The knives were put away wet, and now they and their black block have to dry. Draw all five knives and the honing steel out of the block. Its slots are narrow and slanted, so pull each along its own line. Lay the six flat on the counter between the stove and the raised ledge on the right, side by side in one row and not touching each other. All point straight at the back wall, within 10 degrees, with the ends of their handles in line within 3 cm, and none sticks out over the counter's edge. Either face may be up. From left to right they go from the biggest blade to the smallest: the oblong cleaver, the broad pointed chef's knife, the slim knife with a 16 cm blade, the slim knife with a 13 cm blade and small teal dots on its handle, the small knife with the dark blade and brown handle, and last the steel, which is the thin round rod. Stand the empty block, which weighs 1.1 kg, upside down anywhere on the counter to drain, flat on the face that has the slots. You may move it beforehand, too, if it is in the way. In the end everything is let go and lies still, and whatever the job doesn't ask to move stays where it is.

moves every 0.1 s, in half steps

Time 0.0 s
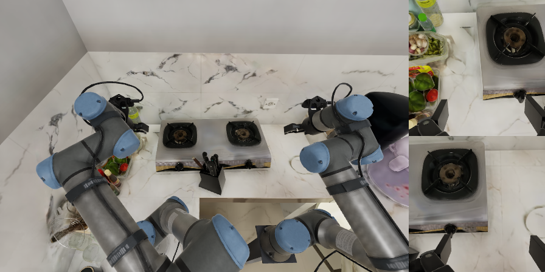C550 R606645380498588547600502502088 L427645376502588547600497502088

R485506501489502501463
R468514504479504502463
R443522508463508504464
R431528510454510504481
R421530513448512505500
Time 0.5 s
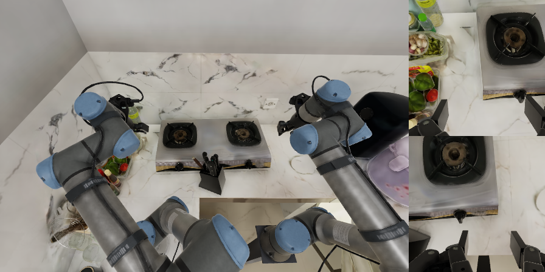C550 R596649381497597524600504496051 L427645376502588547600497502088

R420532511446512506500
R420532511446512506500
R417530511446512506500
R418530512446512506500
R418530512446512506500
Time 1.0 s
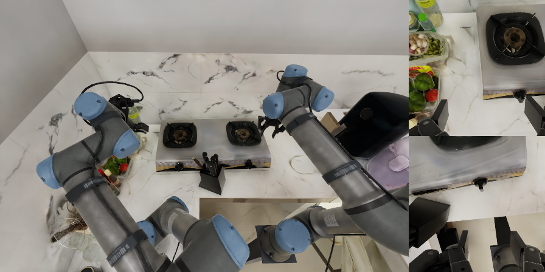C550 R578656383493598481599504485051 L427645376502588547600497502088

R420530511446512506500
R418530512446512506500
R417530511446512506500
R417532511446512506500
R420532507446512506500
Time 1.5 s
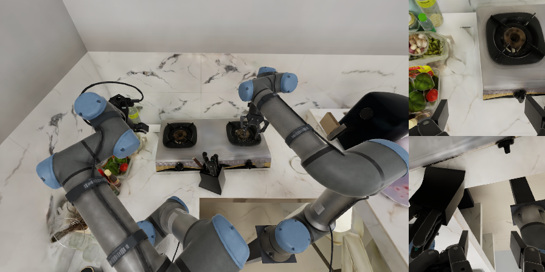C550 R559663386485581443597500474051 L427645376502588547600497502088

R420534504446512506500
R423534501446512506500
R426536497446512506500
R427538491445510507483
R430540488445510507483
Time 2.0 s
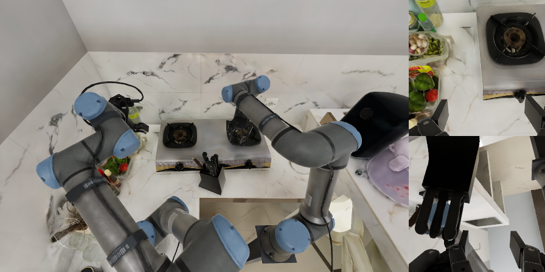C550 R542671385475548416594492467043 L427645376502588547600497502088

R432542484446512506485
R433544481446512506500
R438544477448512505500
R443544474448510505500
R455536476461508503500
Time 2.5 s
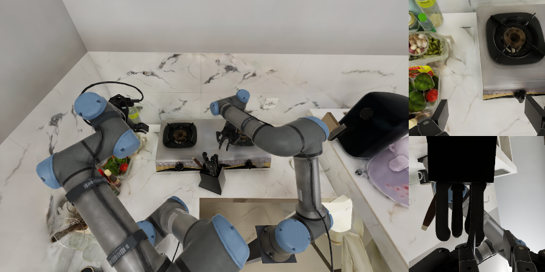C550 R529680380466513407592482464034 L427645376502588547600497502088

R465530480470506503500
R483516489485504501500
R494508497494502501500
hold
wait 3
R499524480
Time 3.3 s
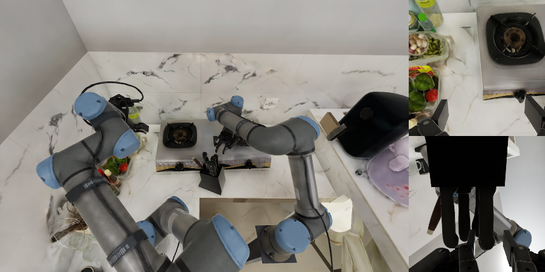C550 R525684378464500407591479464034 L427645376502588547600497502088

R498546462
R491544446
R485526447
R481508449
R482502453
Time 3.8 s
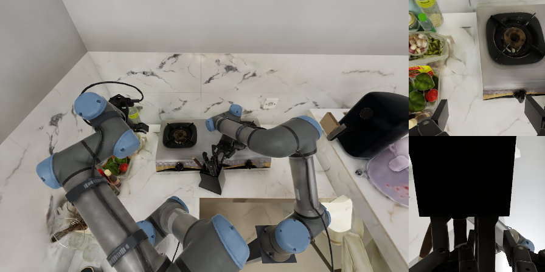C550 R523691368463500407591479464034 L427645376502588547600497502088

R488498470500500500466
R495498487500500500466
R499498498500500500467
R500498500500500500475
R500498500500500500475
R500498500500500500475
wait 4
R492468502
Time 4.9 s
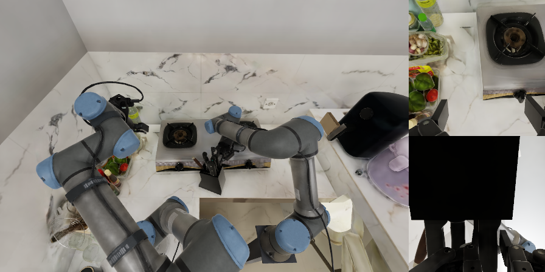C550 R521690364463500407591479464026 L427645376502588547600497502088

R487436505
R480404509
R480396509
R477390508
R477390508
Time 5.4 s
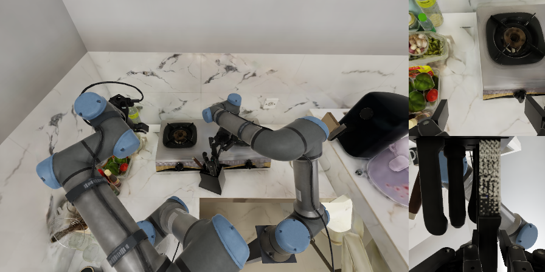C550 R517671366463500407591479464026 L427645376502588547600497502088

R475390509
R476390511
R479400507
R481410508
R488448504
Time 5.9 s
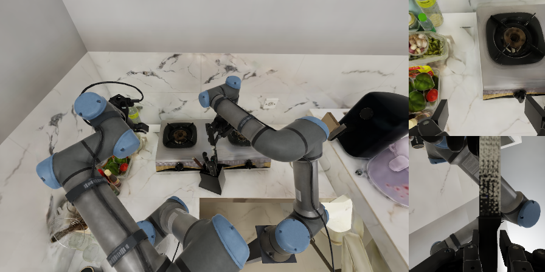C550 R512645368463500407591479464026 L427645376502588547600497502088

R495478503
R500504500
R500504500
hold
hold
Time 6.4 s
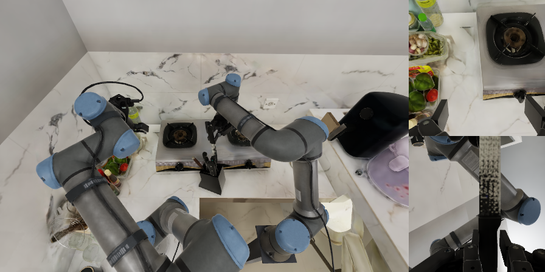C550 R512644368463500407591479464026 L427645376502588547600497502088

hold
R527500517506498499490
R554500532513496500490
R596500555524492498490
R616504563530490497490
R634512567535490497490
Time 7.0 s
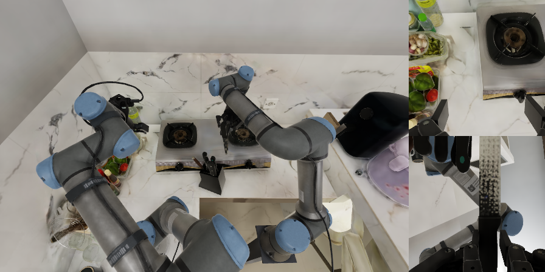C550 R529645377469515406593483466026 L427645376502588547600497502087

R634520564535490497490
R638528558533490498490
R638530553535490497490
R639538548533490498490
R638538546536490499490
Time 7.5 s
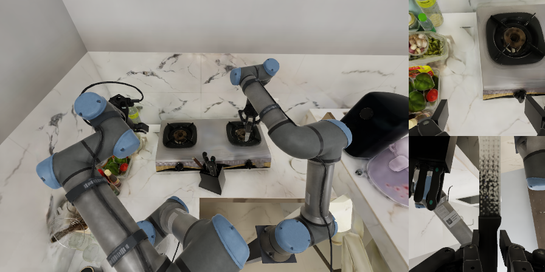C550 R561653390477540412595490470026 L427645376502588547600497502087

R638540546534490500490
R637540544535490497490
R637540544533490498490
R638540546535490497490
R638540546533492498490
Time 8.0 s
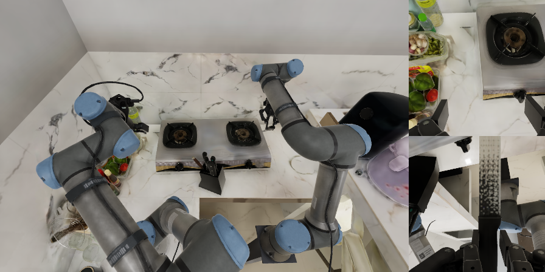C550 R592663401484563424597496476026 L427645376502588547600497502087

R638540546535492497490
R637544544535490497490
R636548545535488497490
R629558546535488497490
R626566548538490498490
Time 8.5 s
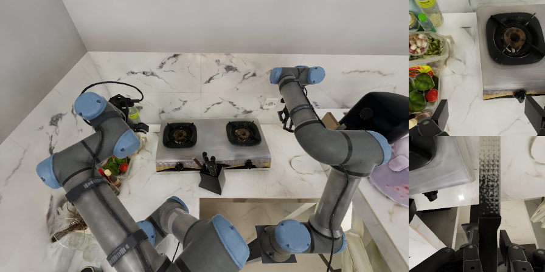C550 R623675412491582443599500484026 L427645376502588547600497502087

R617580548539490497490
R610590548539490497490
R594604547539488497490
R584612546539488497490
R567622544538488498490
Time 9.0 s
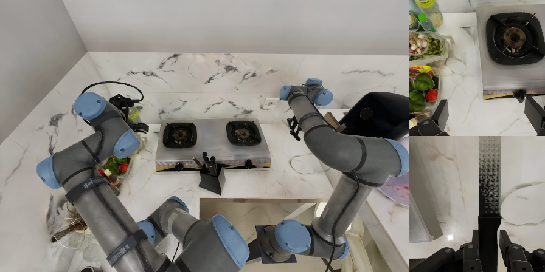C550 R645699424497596471600501494026 L427645376502588547600497502087

R559626541538490498490
R542632541536490499490
R536638537535490497490
R522638529526492497490
R516634521520494499490
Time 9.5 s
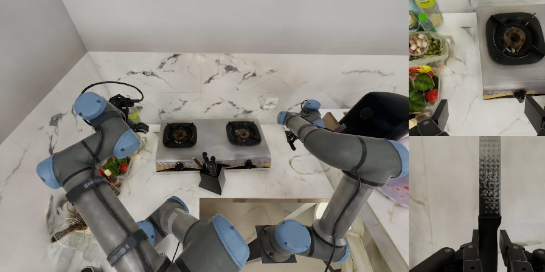C550 R653730432500600497600500502026 L427645376502588547600497502087

R508606511509496500490
R505582504
R502552499
R502540499
R502518499502502499514
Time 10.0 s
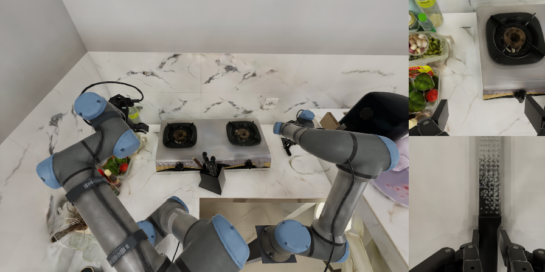C550 R654746433500600499600500503026 L427645376502588547600497502087

R502508499502502499509
R502500499500502500509
R503496501
R503496501
hold
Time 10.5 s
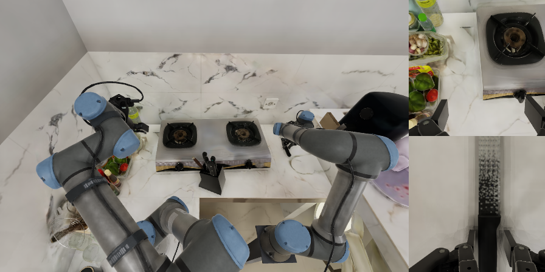C550 R654746433500600499600500502035 L427645376502588547600497502087

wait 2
R501466502
R500434500
R488392491496502500500
R478376480488504499500
R453368464476508502500
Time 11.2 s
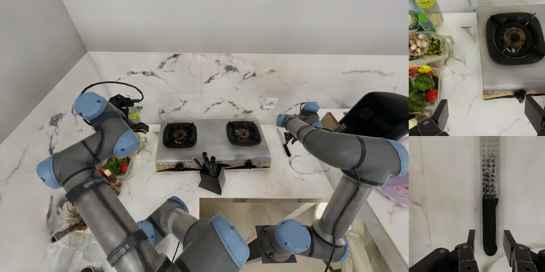C550 R652727430500600494600500500035 L427645376502588547600497502087

R439374454469510501500
R418384444462512502500
R408390443462512502500
R393404444462514502500
R384414444462514500500
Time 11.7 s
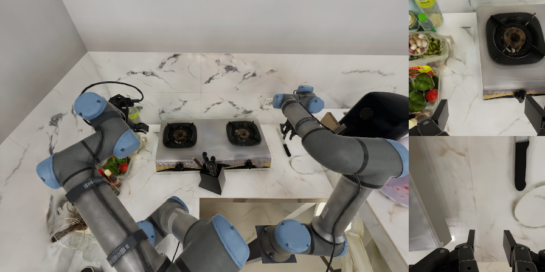C550 R632702418496594465600500490035 L427645376502588547600497502087

R374430447462514500500
R368442449462512502500
R360462451462512502500
R356470452462512502500
R355480455464512501500
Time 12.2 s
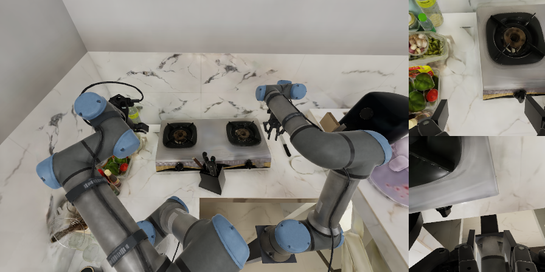C550 R601691406490579440598497480035 L427645376502588547600497502087

R355484455465512503500
R354486456464512501500
R354486456464512501500
R352486457464512501500
R354486456465512503500
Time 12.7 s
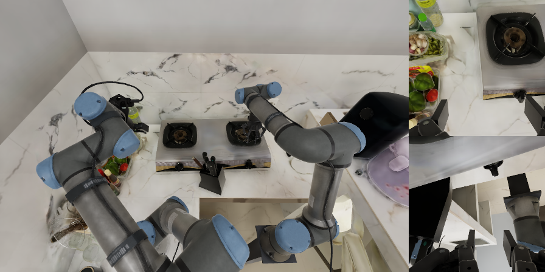C550 R571688397483561423596492473035 L427645376502588547600497502087

R352484457464512501500
R355484458464512501500
R353492459464512501500
R352500462464512501500
R355512467466512500500
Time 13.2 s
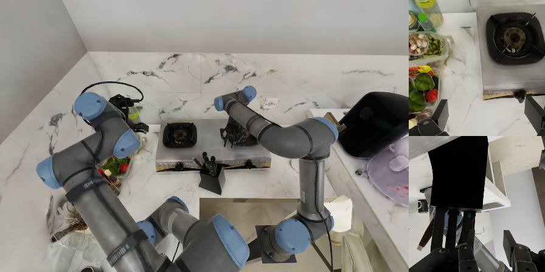C550 R533685386473535410593484466035 L427645376502588547600497502087

R359520474466512500500
R388524481473508501500
R412524488479506502500
R456514494489502501500
R480506497
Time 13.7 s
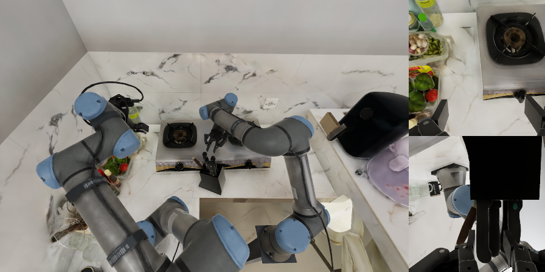C550 R513689383468519407591479464035 L427645376502588547600497502087

R499500498
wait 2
R490514478
R483526457
R480526445
R481516449
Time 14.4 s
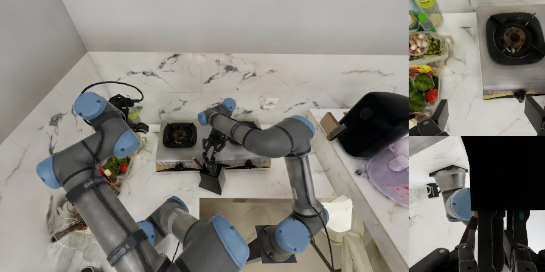C550 R511693377468519407591479465035 L427645376502588547600497502087

R483510455
R483506457
R490502473500500500466
R496500488500500500466
R500498500500500500467
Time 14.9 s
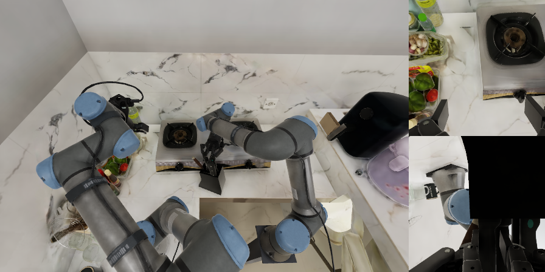C550 R508695369468519407591479465026 L427645376502588547600497502087

R500498500500500500474
R500498500500500500474
R500498500500500500474
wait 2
R495470503
R488440504
R481408508
R479398507
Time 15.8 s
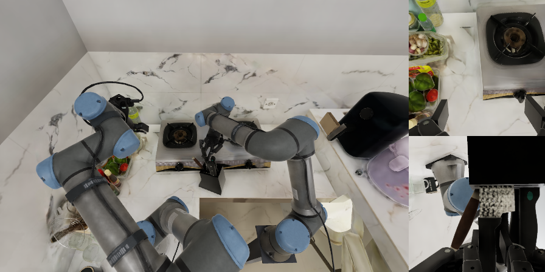C550 R506686370469518407591478465026 L427645376502588547600497502087

R477392508
R477394508
R478394510
R478392510
R480404506
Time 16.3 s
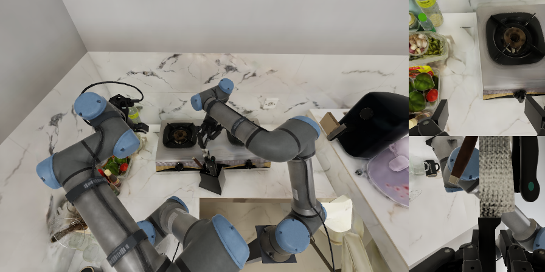C550 R501658372468519407591479465026 L427645376502588547600497502087

R480416506
R488454504
R495482503
R500504500
R500504500
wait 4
R527500517507498501490
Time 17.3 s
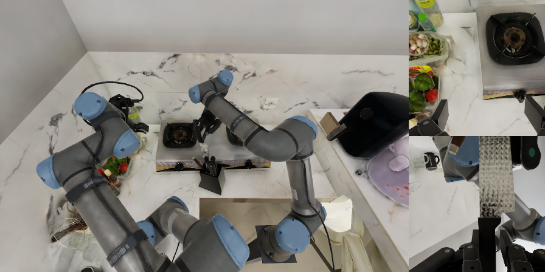C550 R499650373469519407591479465026 L427645376502588547600497502087

R555500534515496499490
R596500555524494498490
R616498560530492497490
R633504562534490500490
R638510558536490499490
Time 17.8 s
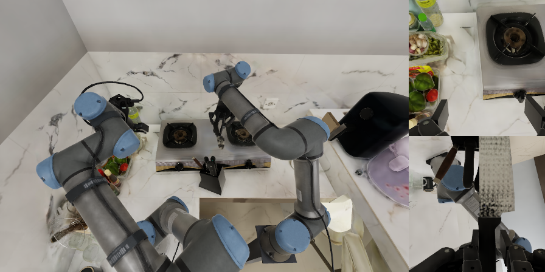C550 R522651385475538411593484467026 L427645376502588547600497502087

R641518551534490500490
R643524546535490497490
R643530541533490498490
R642532540533490498490
R642532537533490498490
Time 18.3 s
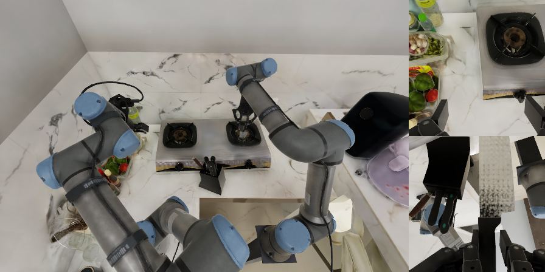C550 R555658396482561423595491471026 L427645376502588547600497502087

R642532537535490497490
R642530537535490497490
R643530539533490498490
R642532537533490498490
R642532537533490498490
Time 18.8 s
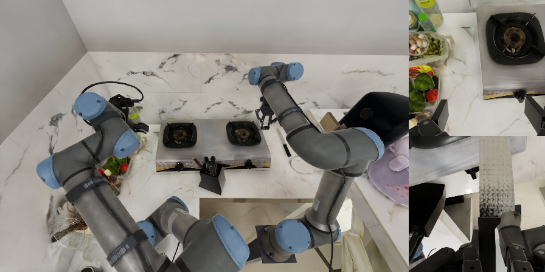C550 R588666405489580440597496477026 L427645376502588547600497502087

R641534538533490498490
R642534540533490498490
R638548541536490499490
R634556542539488497490
R619576543539488497490
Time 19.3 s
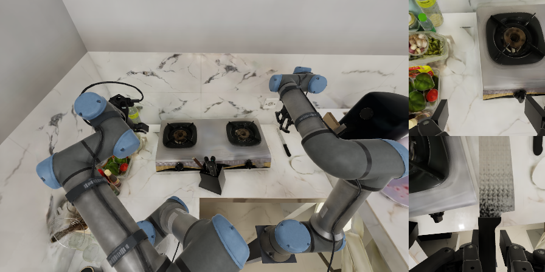C550 R619678415494593465599500485026 L427645376502588547600497502087

R611586545541488496490
R593604546542488498490
R581612545542488498490
R558626544539488497490
R543632543537488496490
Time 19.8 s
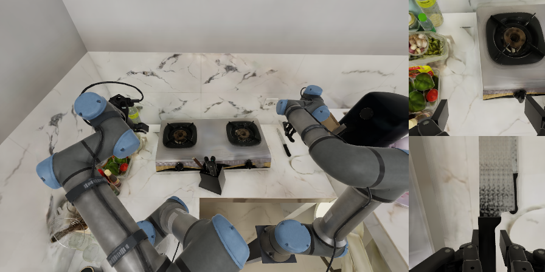C550 R637703425498600496600501495026 L427645376502588547600497502087

R524640540537488496490
R514642538535488497490
R504640529527492499490
R502634521520494499490
R503606510509498500490
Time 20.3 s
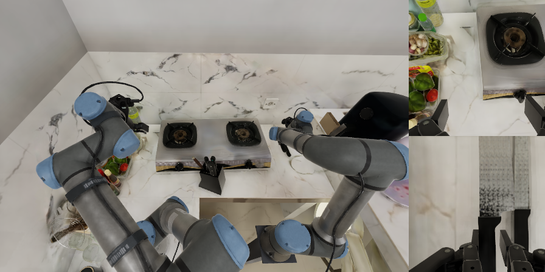C550 R640735432500598518600500502026 L427645376502588547600497502087

R502582504
R501552502
R500540500
R500518500500500500514
R500508500500500500509
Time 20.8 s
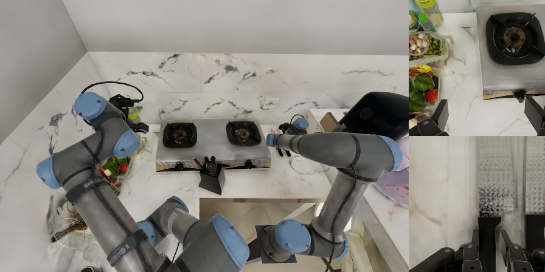C550 R640746433500598519600500502030 L427645376502588547600497502087

R500500500500500500509
hold
hold
hold
hold
R500468500
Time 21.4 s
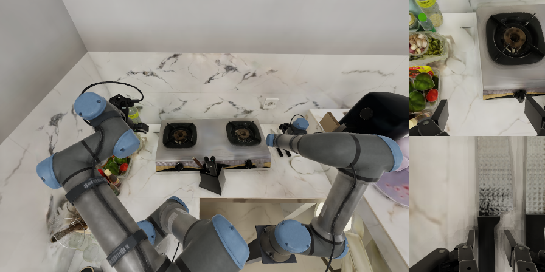C550 R640745432499598519600500502035 L427645376502588547600497502087

R500436500
R493392492494502501500
R486374483487504500500
R467364463471508502500
R453368450461512503500
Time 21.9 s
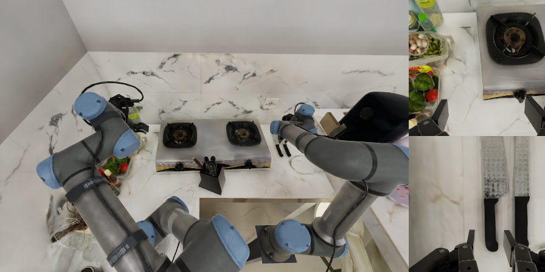C550 R636721427499600506600501499035 L427645376502588547600497502087

R434376440452514503500
R425384436450514504500
R408400434449514502500
R400410431450516504500
R386428432452514503500
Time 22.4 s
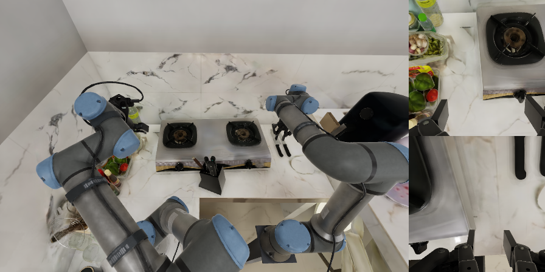C550 R617698412494594466599501486035 L427645376502588547600497502087

R379438431452514503500
R371456433455512501500
R367464435456514503500
R366472436456514503500
R366474436456514503500
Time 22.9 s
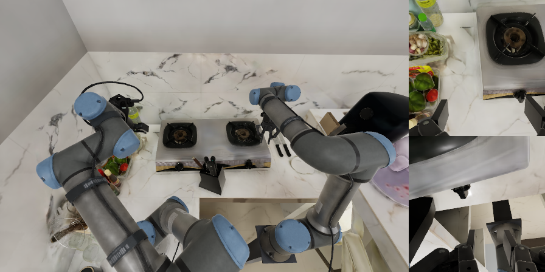C550 R587688396487575436597496476035 L427645376502588547600497502087

R366476436456512503500
R366476436456512503500
R365476439454512504500
R365478439456514503500
R362484442454514504500
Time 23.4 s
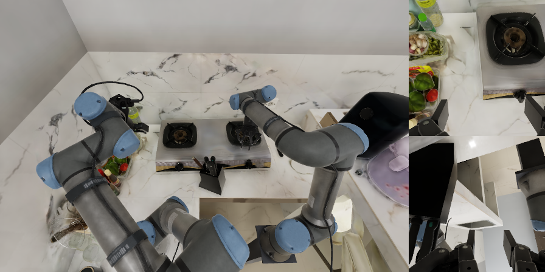C550 R556683382477548415594489468035 L427645376502588547600497502087

R360490446454514504500
R361506457454512504500
R365516464458512502500
R390522477465510503500
R415520486473508501500
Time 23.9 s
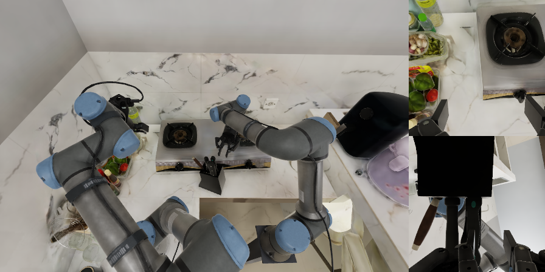C550 R527685373468517407591480464035 L427645376502588547600497502087

R457512496488504502500
R483504498
hold
hold
hold
R494510476
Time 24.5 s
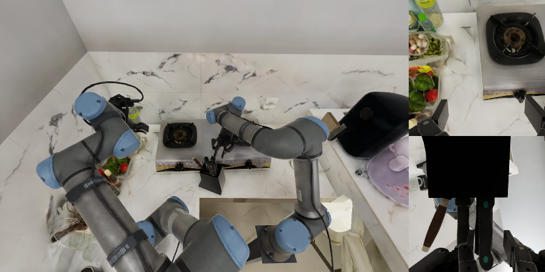C550 R523686372466514407591479464035 L427645376502588547600497502087

R489522454
R482524441
R482516446
R483510452
R484508454
